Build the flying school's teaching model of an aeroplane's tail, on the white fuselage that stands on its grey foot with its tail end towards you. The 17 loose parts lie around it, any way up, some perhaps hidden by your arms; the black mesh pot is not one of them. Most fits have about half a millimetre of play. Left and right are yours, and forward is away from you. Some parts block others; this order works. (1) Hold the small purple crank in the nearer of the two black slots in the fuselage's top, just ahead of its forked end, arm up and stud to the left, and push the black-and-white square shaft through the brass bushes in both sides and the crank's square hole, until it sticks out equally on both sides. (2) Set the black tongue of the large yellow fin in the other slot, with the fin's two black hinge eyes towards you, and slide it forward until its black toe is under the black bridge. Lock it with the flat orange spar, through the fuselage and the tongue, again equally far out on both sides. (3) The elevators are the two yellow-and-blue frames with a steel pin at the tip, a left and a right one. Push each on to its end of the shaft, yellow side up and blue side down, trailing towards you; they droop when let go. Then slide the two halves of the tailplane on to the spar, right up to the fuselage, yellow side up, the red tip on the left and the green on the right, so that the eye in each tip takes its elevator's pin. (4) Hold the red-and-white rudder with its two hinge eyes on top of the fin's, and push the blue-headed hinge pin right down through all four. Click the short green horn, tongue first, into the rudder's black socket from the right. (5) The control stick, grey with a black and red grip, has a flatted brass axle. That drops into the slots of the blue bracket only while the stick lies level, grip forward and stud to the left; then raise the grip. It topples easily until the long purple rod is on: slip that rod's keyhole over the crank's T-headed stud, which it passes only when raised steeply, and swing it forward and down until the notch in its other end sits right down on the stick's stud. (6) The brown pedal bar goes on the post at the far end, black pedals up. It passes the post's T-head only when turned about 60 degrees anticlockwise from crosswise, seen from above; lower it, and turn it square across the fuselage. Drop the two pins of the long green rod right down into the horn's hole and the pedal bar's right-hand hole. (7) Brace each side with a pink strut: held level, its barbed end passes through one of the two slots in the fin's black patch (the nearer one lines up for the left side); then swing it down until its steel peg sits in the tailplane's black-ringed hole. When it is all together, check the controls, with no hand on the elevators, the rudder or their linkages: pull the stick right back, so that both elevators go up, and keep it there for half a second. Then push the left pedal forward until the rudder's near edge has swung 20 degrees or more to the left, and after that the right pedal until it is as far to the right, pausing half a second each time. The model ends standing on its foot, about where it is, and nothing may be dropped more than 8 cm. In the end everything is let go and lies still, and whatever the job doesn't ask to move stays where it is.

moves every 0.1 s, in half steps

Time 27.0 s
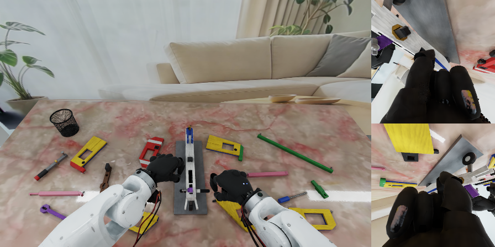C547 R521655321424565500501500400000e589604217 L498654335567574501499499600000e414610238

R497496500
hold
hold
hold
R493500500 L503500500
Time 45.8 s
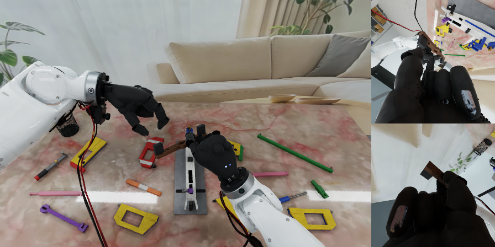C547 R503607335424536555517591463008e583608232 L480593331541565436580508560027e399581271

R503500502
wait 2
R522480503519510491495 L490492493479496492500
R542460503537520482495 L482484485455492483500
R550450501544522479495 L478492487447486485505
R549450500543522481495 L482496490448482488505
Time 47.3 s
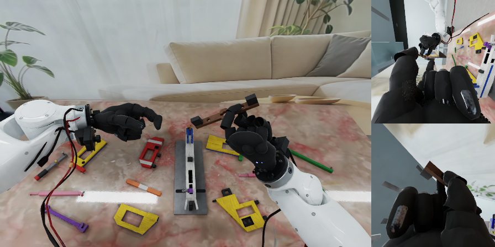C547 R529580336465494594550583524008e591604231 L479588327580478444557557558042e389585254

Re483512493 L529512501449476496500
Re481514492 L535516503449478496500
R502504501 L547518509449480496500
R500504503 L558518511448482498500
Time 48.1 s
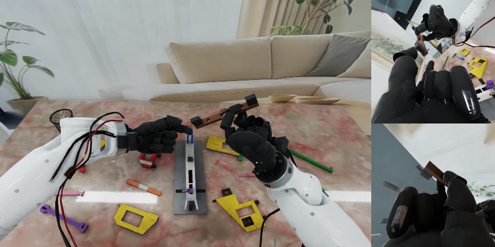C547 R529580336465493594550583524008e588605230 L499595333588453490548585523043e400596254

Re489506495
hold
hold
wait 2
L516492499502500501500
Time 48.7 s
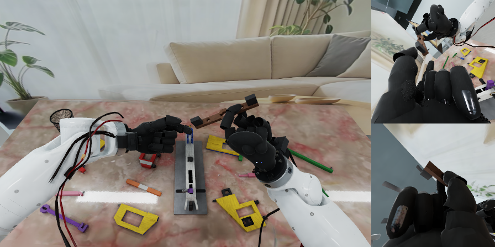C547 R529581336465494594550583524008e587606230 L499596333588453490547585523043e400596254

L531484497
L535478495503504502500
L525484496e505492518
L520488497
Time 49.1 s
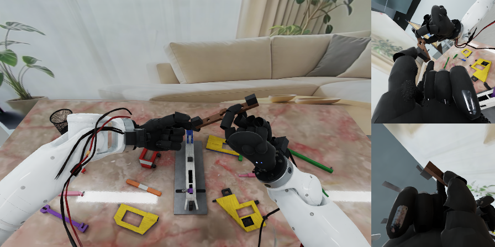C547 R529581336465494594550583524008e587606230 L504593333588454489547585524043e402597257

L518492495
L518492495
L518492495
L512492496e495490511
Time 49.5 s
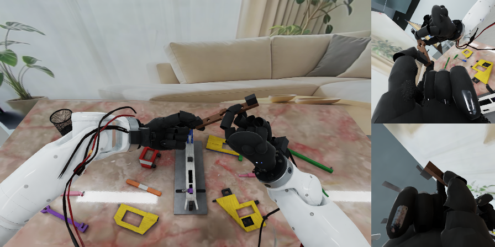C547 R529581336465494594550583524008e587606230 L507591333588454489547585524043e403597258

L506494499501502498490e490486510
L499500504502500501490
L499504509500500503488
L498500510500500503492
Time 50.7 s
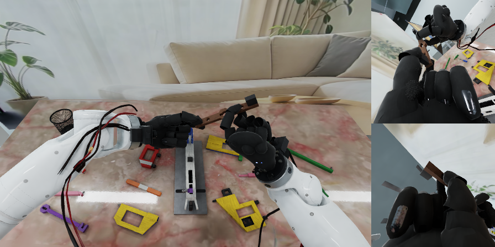C547 R529581336465494594550583524008e587606230 L507591334588454489547585524033e402594260

hold
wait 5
R501500498500500500514
R503498500500500500505
R503498500500500500507
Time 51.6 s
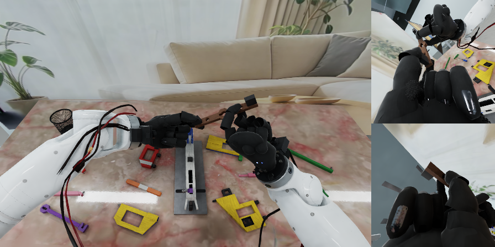C547 R529581336465494594550583524012e587606229 L507591334588455489547585524033e402594260

R500496500500500500507
R507498483
R512502469
R513504468e501500464
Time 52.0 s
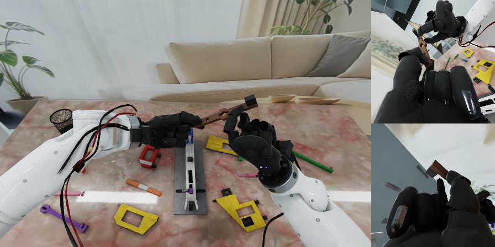C547 R531581333466494594550583524015e589605226 L507591334588455489547585524033e402594260

R507502480e492504477
R506500485
R504500483
R504502483
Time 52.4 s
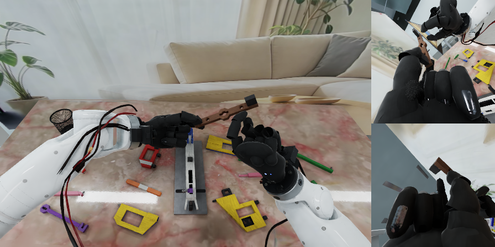C547 R532581329466494594550583524015e588605222 L507591334588454489547585524033e402594260

R506502485
R506500485
R504500483e491504481
R503500485e488506482
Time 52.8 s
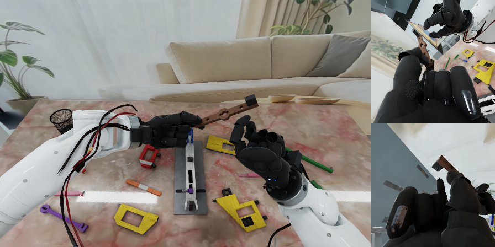C547 R533581326466494594550583524015e589605219 L507591334588454489547585524033e402594260

R503500492
hold
hold
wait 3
L494528523491482506490
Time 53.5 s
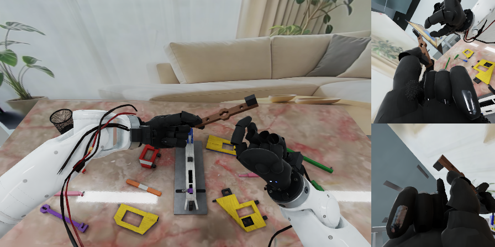C547 R533581326466494594550583524015e588605219 L507592335589455492546586525033e402595260

L487554542482464512490
R496540524486496485500 L486566541478458514490
R492580550470492469500 L487564540478458514490
R495596563464492465500 L488562541478456514490
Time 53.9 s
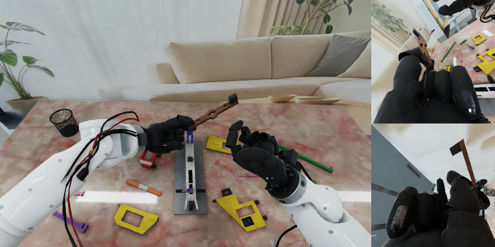C547 R532591332462512592560579515015e591603222 L503605345590466526528593522033e407600256

R493592561465492466500 L487562542479456512490
R493592561467492464500 L490562542479458512490
R494592564467492464500 L488566545478458514490
R494590564465492466500 L489566544478456514490
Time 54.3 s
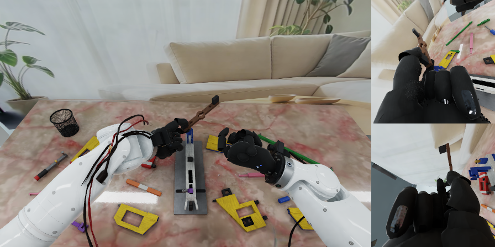C547 R530612344464545582578563501015e594601234 L500618355579481558512598514033e417605257

R494590564465492466500 L489566544478456514490
R494590564467492464500 L491564540479462512490
R491588565468492465500 L491562540482464512490
R490588566467492467500 L494558525489478509490
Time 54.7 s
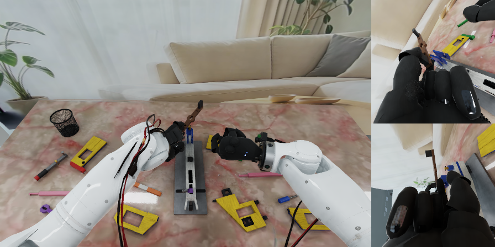C547 R528632356474572565592540493015e591599249 L498630363562497579502600503033e429607260

R492588567465492466500 L501552508495492504490
R496548544481496479500 L498532503e515506493
R499508519496498495500 L496526495495498504490e510506492
R503502502 L500504497
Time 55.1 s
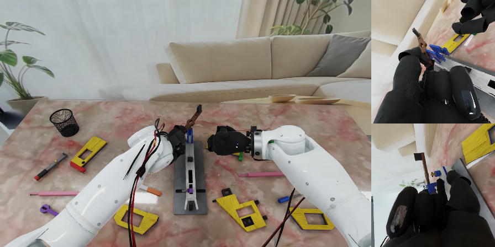C547 R527640362481581555596528492015e586596261 L498635364560499580500600501033e432608260

hold
hold
hold
L496506499499498502490
L494510501498498503490
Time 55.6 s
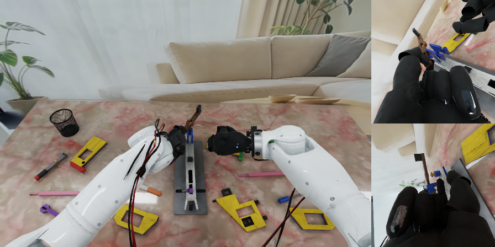C547 R527640363481581555596528492015e586596261 L498636364559500581500600501033e432608260

L496512499
L497512500498500503490
L500508500
L500504500
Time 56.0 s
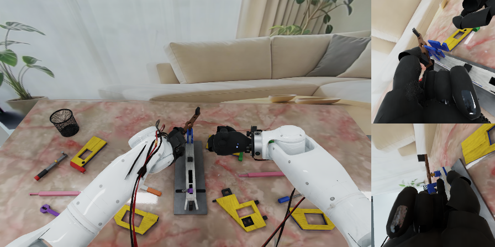C547 R527640363481581555596528492015e586596261 L497638364558501581498600500033e432608260

hold
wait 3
L500504500
L500508500
L500512500
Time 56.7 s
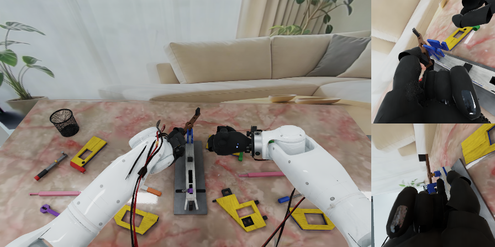C547 R527640363481581555596528492015e586596261 L497639364559502581498600500033e432608260

L500512500
L501514498
L500514497
L500518497
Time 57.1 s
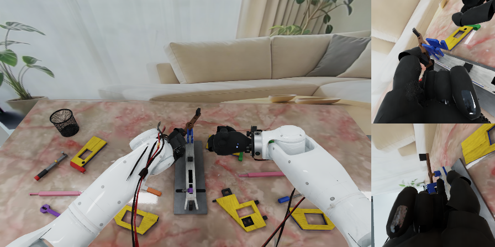C547 R527640363481581555596528492015e586596261 L497639364559501581498600501033e432608260

L498522496
L498524496
L497526493499500502490
L497524493
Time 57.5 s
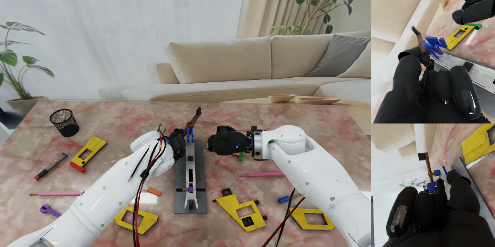C547 R527640363481581555596528492015e586596261 L497641364559499581498600502033e432608260

L496520492
L496512495
L496512495
L496512495
L496512495
L496512495
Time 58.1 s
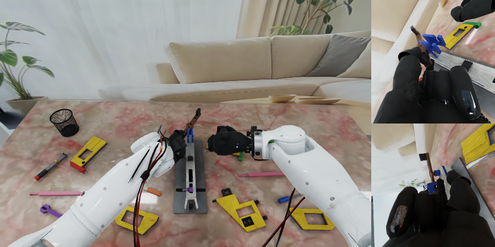C547 R527640363481581555596528492015e586596261 L497642364559500581498600501033e432608259

L496510495
L498506496
hold
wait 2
L498498499494500501490
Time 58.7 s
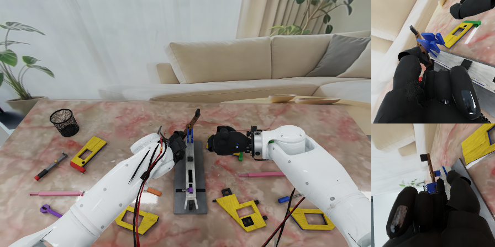C547 R527640363481581555596528492015e586596261 L497643364559501581498600500033e432608259

L499494502489500502490
L499490504488502504490
L499488504489502502490
L501492506
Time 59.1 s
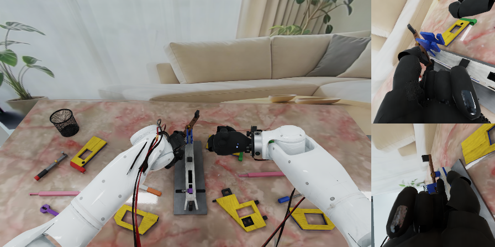C547 R527640363481581555596528492015e586596261 L497643363560510580496600491033e433607261

L503498507
L503500507504500498490
L501500506507500497490
L502500504
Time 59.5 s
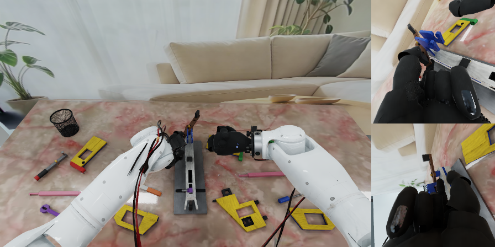C547 R527640363481581555596528492015e586596261 L497644363560508580496600493033e433607261

hold
L500498503
L500498503
L500496503
L500496503
L500498503
L500498503
L500496503
L500496503
L500498503
L500498503
L500496503
L500496503
L500498503
L490496508496512502490
L479496512492524501490
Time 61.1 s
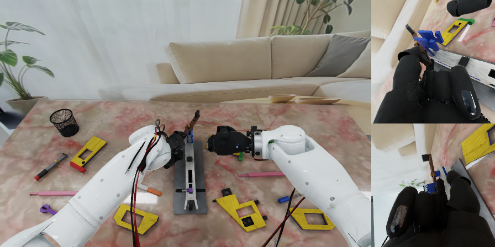C547 R527640363481581555596528492015e586596261 L496644363565509576496600491032e431606262

L469496523494528501490
L467498526499528502490
L468498529500526503490
L471498531502526501490
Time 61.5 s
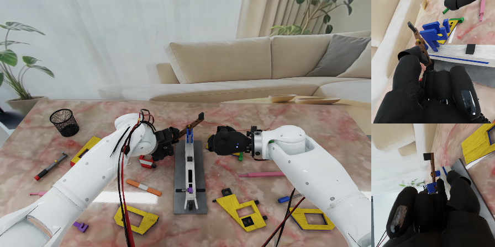C547 R527640363481581555596528492015e586596261 L492644367580510559494599490032e426601268

L475498529502524501490
L479498527502520504490
L486498520502510504507
L490498510
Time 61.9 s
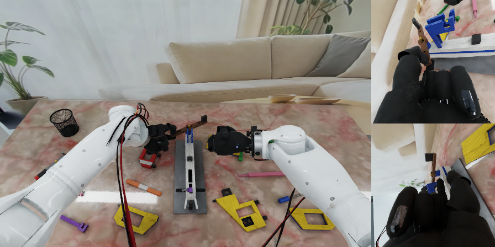C547 R527640363481581555596528492015e586596261 L490644370586511550493599492032e423597272

L495498504502502501514
L496498502502502501514e487488508
L483496496500500500506e474488502
L473490493
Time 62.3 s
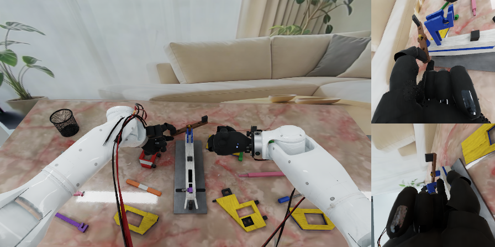C547 R527640363481581555596528492015e586596261 L487644370586512549492599491040e421596272

L476490488
L494488491
L497486493
L496486495
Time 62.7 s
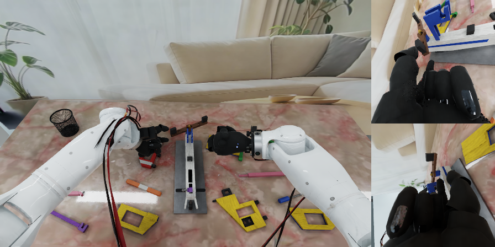C547 R527640363481581555596528492015e586596261 L483644368586512550491599491040e417596270

L493488493e476488500
L495488494e476486500
L496486495
L499484494
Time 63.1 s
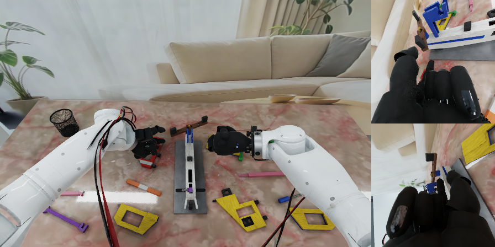C547 R527640363481581555596528492015e586596261 L480644366586512550491599491040e413594270

L501486496
L504490498
L509488501
L509488501
L509488501
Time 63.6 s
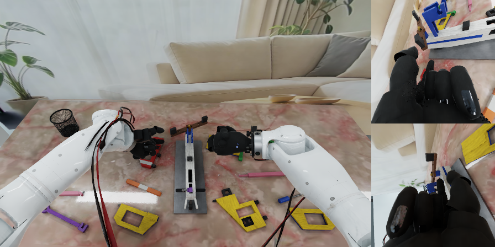C547 R527640363481581555596528492015e586596261 L479644366586512549491599491040e412594269

L509488501
L506490502
L503494502
L502496501
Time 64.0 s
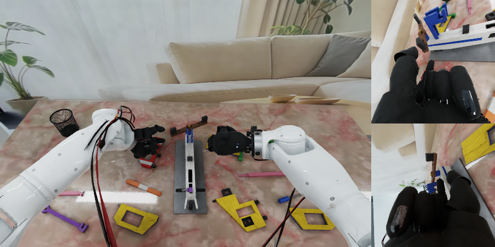C547 R527640363481581555596528492015e586596261 L480643366586511549492599492040e412594269

hold
hold
L456508501507500525500
L410516503514500546500
L389516498515502552500
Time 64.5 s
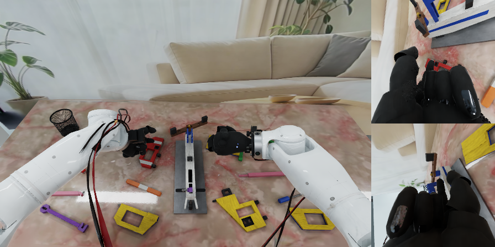C547 R527640363481581555596528492015e586596261 L468645366582526550471596498040e407592268

L394514491512508552500
L394514484511512554500
L395514482509516553500
L395516480508518552500
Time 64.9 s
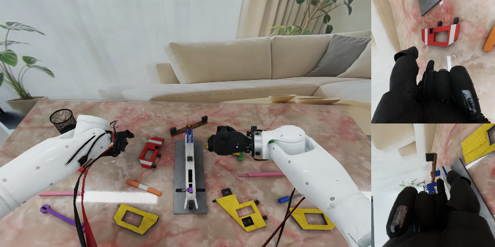C547 R527640363481581555596528492015e586596261 L446648364571552547437577509040e398587265

L396514478508520552500
L398514475508522552495
L400514471506522551495e455456483
L398514467503522551500e457454482
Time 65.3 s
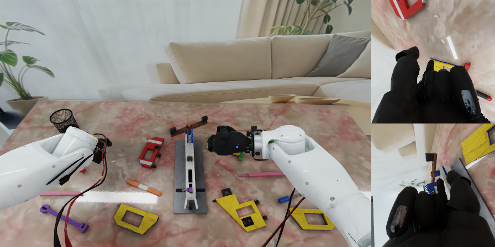C547 R527640363481581555596528492015e586596261 L424650359554574541416548525038e389579261

L397510466503524551500
L396510461500524549500
L396508456497524547500
L396504454494524543500
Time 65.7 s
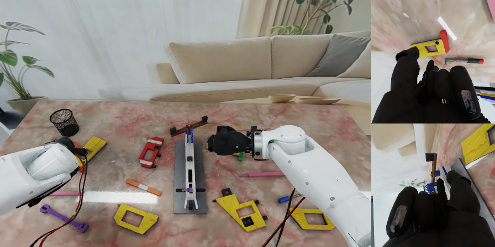C547 R527640363481581555596528492015e586596261 L403651352532589533410517541038e382571255

L396500449491524540500
L400496444487524535500
L405492440483524532500
L442494464490514518500
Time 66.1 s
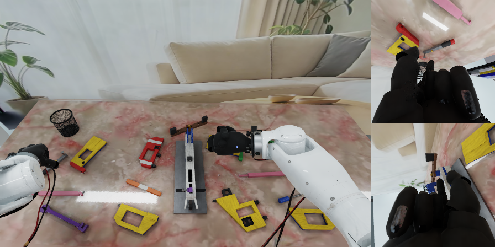C547 R527640363481581555596528492015e586596261 L384650341514597521417500555038e376562248

L481496489
hold
hold
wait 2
L487518518500500500495
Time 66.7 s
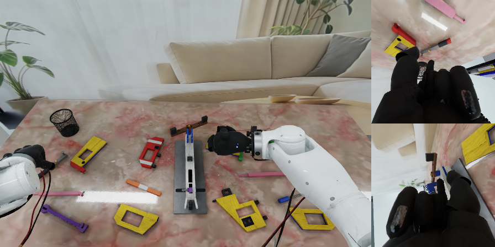C547 R527640363481581555596528492015e586596261 L382650341514597521418500557037e376562247

L474536538500500500495
L465546546
L463548545
L466550537499498502495
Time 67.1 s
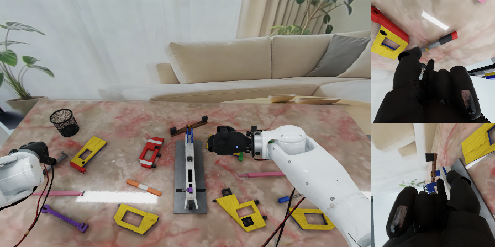C547 R527640363481581555596528492015e586596261 L377659350514597521418500557031e380567254

L470548533499498502495
L482546519
L491542509
L499540502
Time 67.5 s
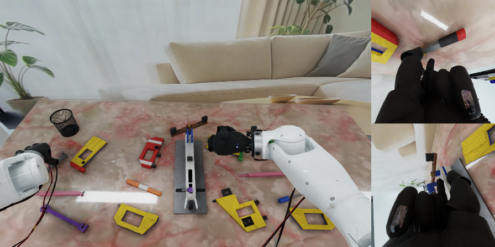C547 R527640363481581555596528492015e586596261 L374667355514597521417499556028e385573260

L500538500
L500526500497498500492
L500514497497498500492
L500506497500500500490
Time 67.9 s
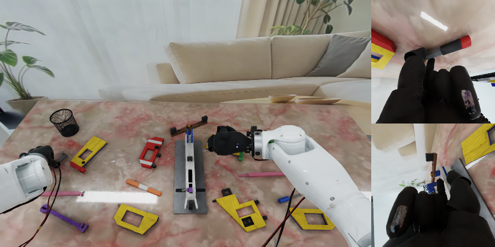C547 R527640363481581555596528492015e586596261 L374670355514597520417500556017e387575261

L500504497500500500493
L500504497500498500487
L498502499500498500490
L498502499500500500493
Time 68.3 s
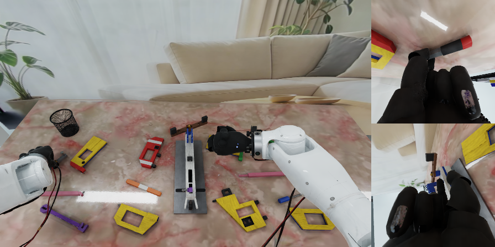C547 R527640363481581555596528492016e586596261 L374671355514597521417500556010e387575261

L498502499500500500493
L500502497500500500493
L501472498
L501442498
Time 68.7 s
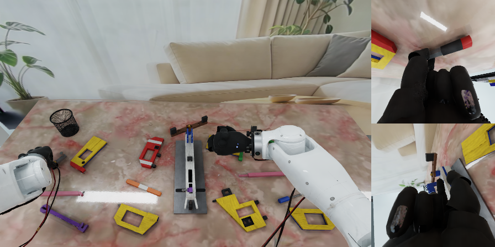C547 R527640363481581555596528492016e586596261 L374668354513597520417500556010e386574260

L500450507
L501478508
L503496502
L500496503
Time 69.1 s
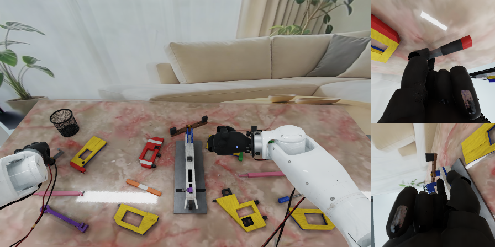C547 R527640363481581555596528492016e586596261 L374664354514597520417500556010e384571259

L500496503
L499496502
hold
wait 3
Re519480508
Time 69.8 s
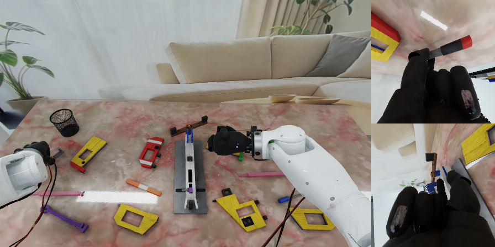C547 R527640363480581555595529492016e586595261 L374664354514597521417500556010e383571259

Re536458518
R503504500e540444526
R501504498e537440531
R509502504e535432534
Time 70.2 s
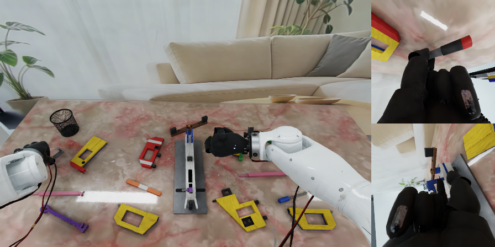C547 R524641361479582554596528494016e592588266 L374664354514597521417500556010e383571259

R520496509502506497500e532424537
R525494513501508498500e529416542
R523498509500508500500e523404551
R520502507500506500500e515390562
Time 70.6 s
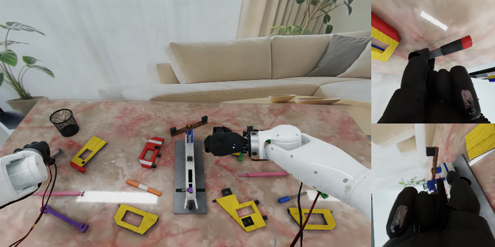C547 R523640362479581554596528495016e594581269 L374664354514597521417500556010e383571259

R526502508500508500500e507376571
R535504510498510499500e498362579
R544504511500512497500e487348588
R551506514500514497500e472336595
